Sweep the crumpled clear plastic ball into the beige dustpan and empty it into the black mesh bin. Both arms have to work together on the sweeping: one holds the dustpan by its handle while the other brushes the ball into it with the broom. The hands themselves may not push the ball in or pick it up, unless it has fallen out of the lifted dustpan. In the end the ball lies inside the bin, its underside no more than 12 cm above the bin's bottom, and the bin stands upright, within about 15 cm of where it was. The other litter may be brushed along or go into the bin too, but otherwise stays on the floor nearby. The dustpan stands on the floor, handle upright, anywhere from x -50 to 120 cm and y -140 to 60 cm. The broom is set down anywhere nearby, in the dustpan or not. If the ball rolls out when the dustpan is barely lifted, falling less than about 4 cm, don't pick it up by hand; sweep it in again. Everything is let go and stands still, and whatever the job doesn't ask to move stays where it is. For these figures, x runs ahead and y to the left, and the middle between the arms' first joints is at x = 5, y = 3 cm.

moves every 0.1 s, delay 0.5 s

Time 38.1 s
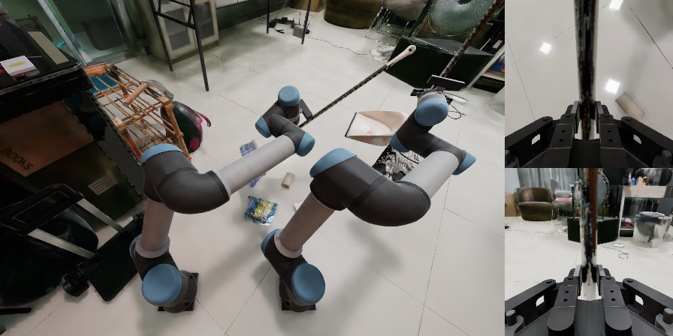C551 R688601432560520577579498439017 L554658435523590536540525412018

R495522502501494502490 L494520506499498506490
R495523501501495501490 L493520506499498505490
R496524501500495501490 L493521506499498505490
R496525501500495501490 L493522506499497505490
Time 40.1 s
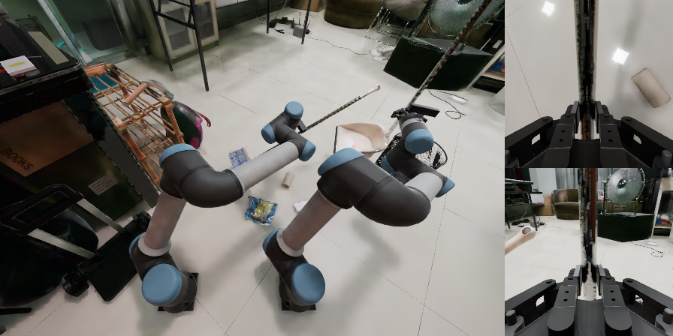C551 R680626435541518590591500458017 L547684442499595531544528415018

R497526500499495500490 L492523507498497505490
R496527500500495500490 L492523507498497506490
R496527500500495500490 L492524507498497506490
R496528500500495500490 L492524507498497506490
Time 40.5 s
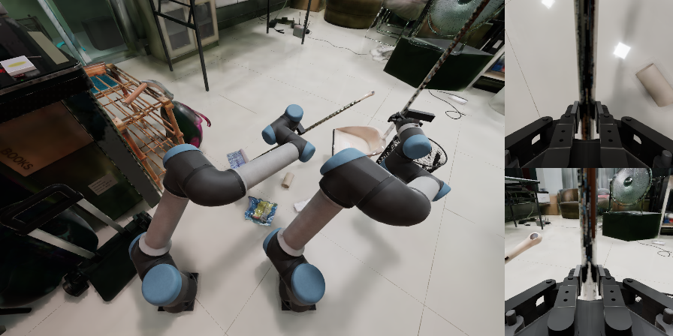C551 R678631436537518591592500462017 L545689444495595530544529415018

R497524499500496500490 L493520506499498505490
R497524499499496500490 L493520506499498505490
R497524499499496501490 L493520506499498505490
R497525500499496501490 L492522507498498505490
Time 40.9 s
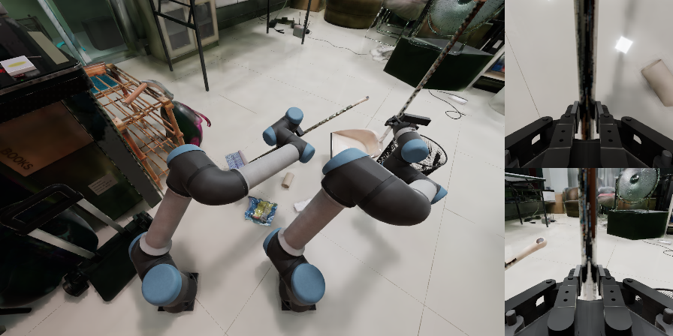C551 R677636436534518592594500466017 L543694445491595529545530416018

R496526500500495501490 L492523507498497505490
R496527500500495500490 L491523507498497505490
R496527500500495500490 L491523508498497506490
R496528500500495500490 L491524508498497506490
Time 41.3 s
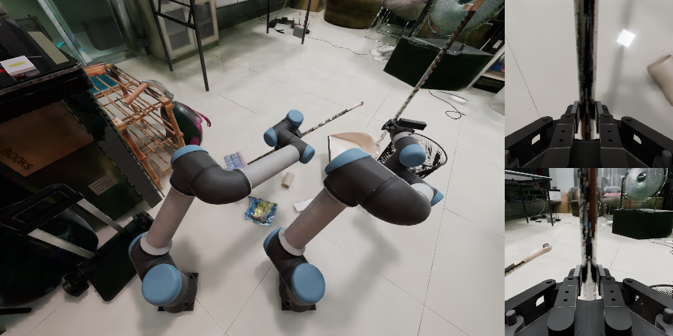C551 R676642437530518594595499469017 L542699446486595527545531416018

R497524499499496500490 L492520507498498505490
R497524499499496500490 L492520507498498505490
R497524499499496500490 L492520507498498505490
R497525500500496500490 L491521507498498505490
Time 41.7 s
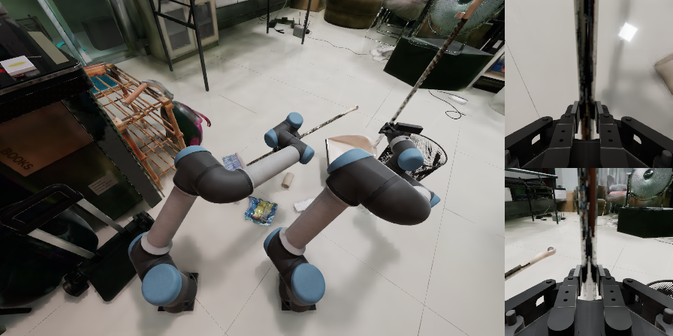C551 R675647437526518595596499473017 L540704448482595525546531417018

R496526500500495501490 L491522507498498505490
R496527500500495501490 L491523508498497506490
R496527500500495501490 L490523508498497506490
R496527500499495500490 L490523508498497506490
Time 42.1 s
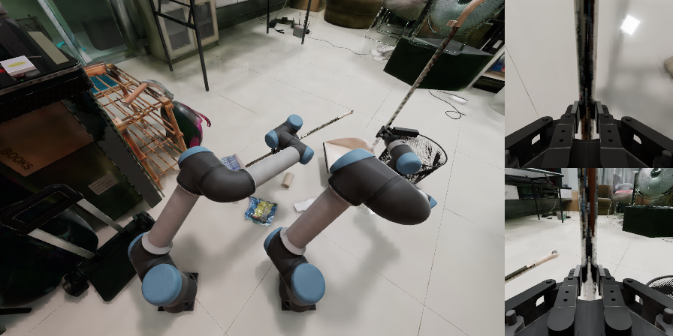C551 R673652437523518596597499477017 L538709450478595523546531417018

R497524499499496500490 L492520507498498505490
R497524499499496500490 L492520507498498505490
R496524499500496500490 L492520507498498505490
R496525500500495500490 L491521507497498505490
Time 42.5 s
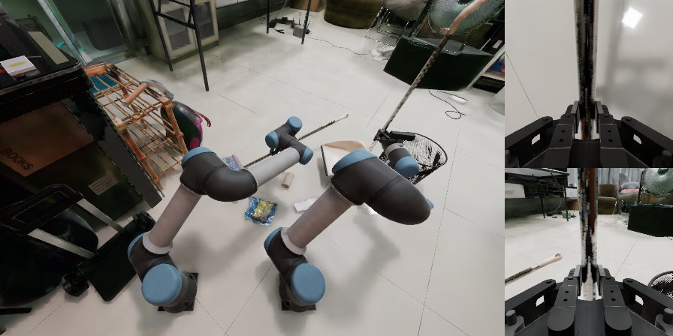C551 R672658438519518597598499481017 L536714451473594521546532417018

R496526500500495500490 L490522508497498506490
R496527500500495501490 L490522508497498506490
R496527500499495501490 L490523508497498506490
R496527500499495501490 L490523508498498506490
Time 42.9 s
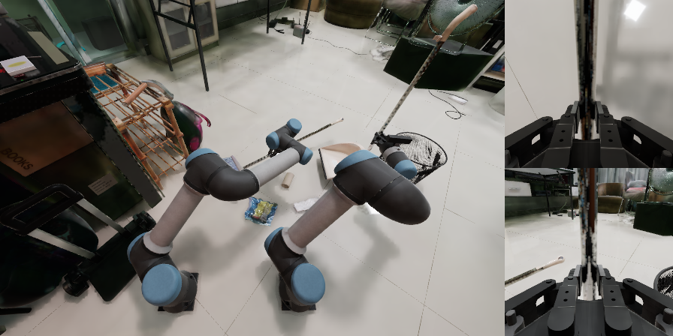C551 R671663438515518597599498485017 L534718453469593519547532418018

R496523499499496500490 L491520507498498505490
R497522499500496500490 L492519507498498505490
R497521499500496500490 L492518506498498504490
R498520499 L494520505498498504490
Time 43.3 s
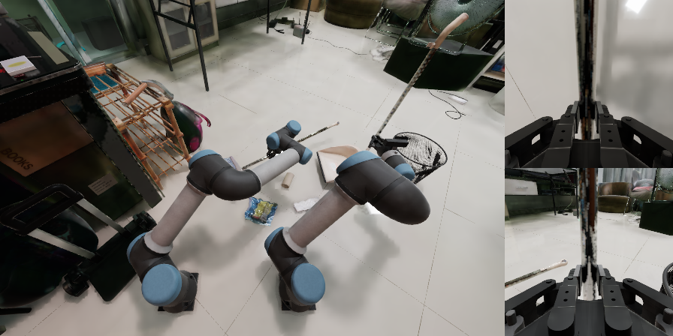C551 R670669439511518598599498489017 L532723455465592516547532418018

R499519499 L495522503498499504490
R500515498 L497520502498499504490
R501514498 L498518501499500503490
R502513498 L498516501
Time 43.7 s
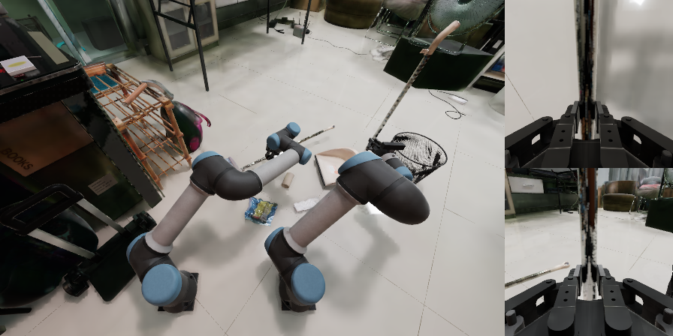C551 R668674439507518598600498493017 L530728456461591514547532418018

R502510498500500501540 L499512500499500502527
R502508498500501501540 L499509500500500501527
R502506498500501501540 L499506500500500501527
R502504498500501500540 L499504500500500501527
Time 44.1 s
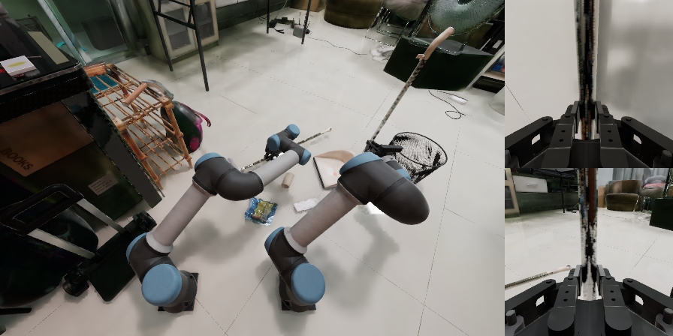C551 R668677439506518598600498495017 L529733457459590512547532418018

R501504498499500500534 L499503500500500501524
R501504498499500501520 L499503499500500501509
R501504498499500501506 L499502499
R501503499
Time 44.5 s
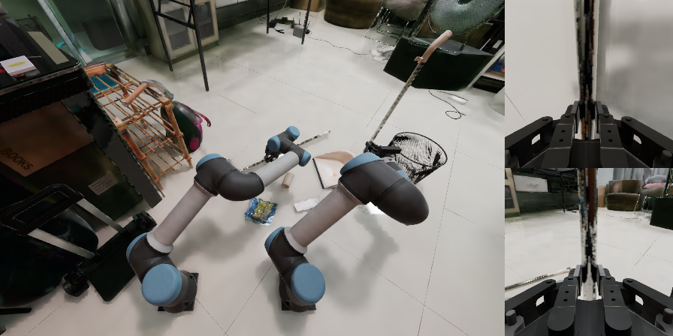C551 R668679439506518598600498495025 L529735457458590512547532418021

hold
hold
hold
hold
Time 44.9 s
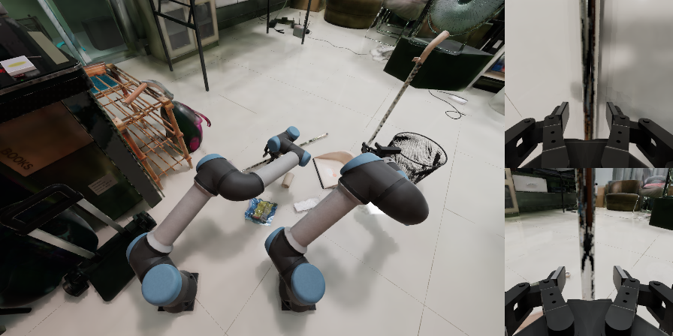C551 R668680439506518598600498494058 L529735458457590512546533418044

hold
hold
hold
R499488485 L501483500
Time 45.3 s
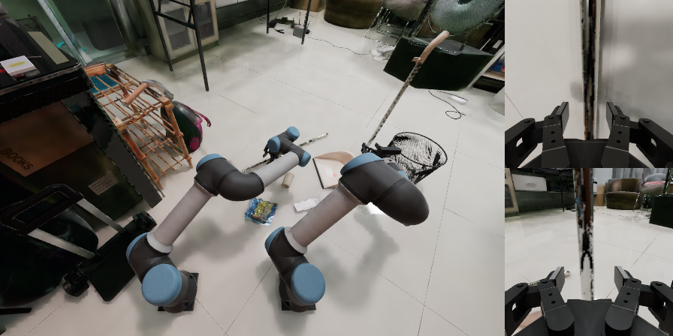C551 R668680438506519598600499494059 L529736457457589512546533418045

R497477470 L501466500
R496466454 L496450492
R495458443 L491438484
R496465454 L491448485
R497474467 L493461488
R498484481 L496476492
R498491490 L498485496
R499495495 L499490498
R499497498 L500493500
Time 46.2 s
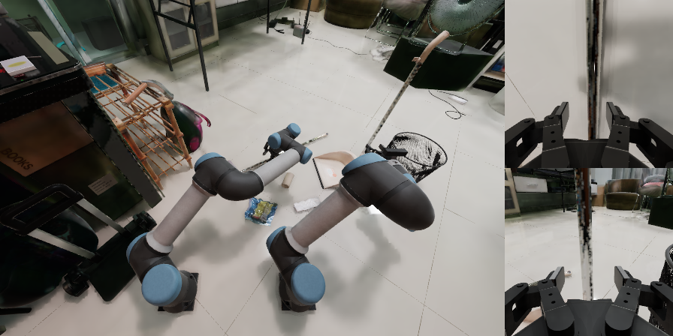C551 R668673428506519598600499494059 L527725455456589511546533418045

R499498499 L500494500
L500496501
L500498501
hold
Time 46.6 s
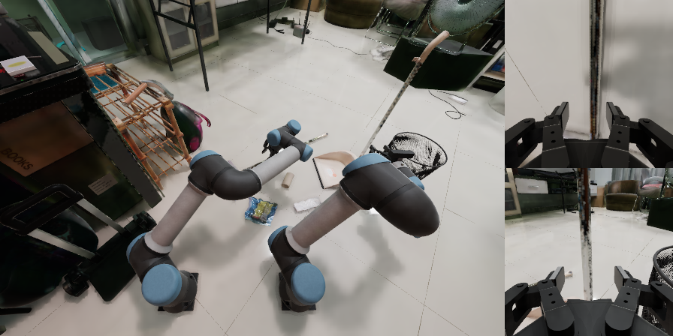C551 R667669423506519598600499494059 L526721453457589511546533418045

hold
hold
hold
hold
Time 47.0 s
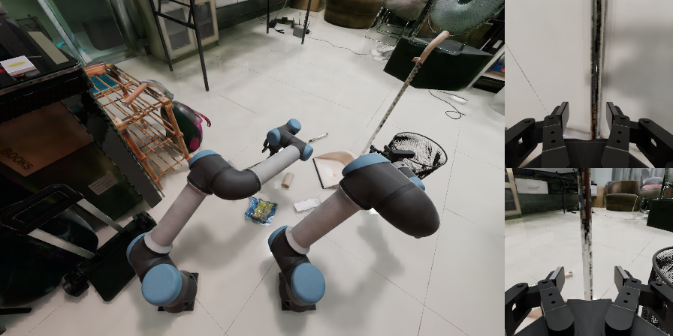C551 R667669423506519598600499494059 L526719453457590512546533418045

hold
hold
L500502500
L500502500
L500502500
L500502500
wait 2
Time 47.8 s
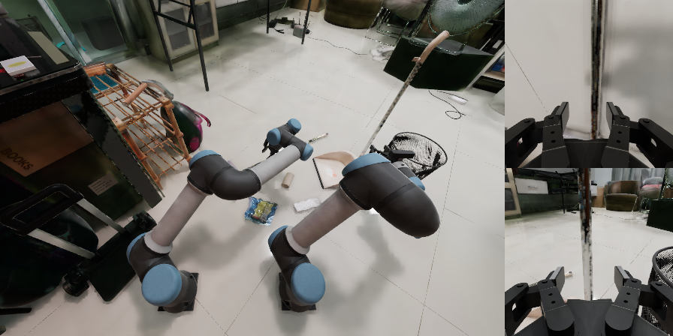C551 R667669423506519598600499494059 L527719453457590512546533418045

done
